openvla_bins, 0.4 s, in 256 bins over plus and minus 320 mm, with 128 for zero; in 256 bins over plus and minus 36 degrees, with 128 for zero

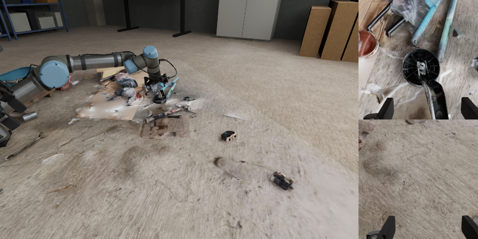R -383 -2 526, 45 67 60, 40 45 -80, 88. L -145 -217 1448, 5 48 88, 99 -16 3, 87. Camera 688, 0 -86 -50

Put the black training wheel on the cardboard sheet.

128 128 128 128 128 128 255 128 127 129 127 126 126 255
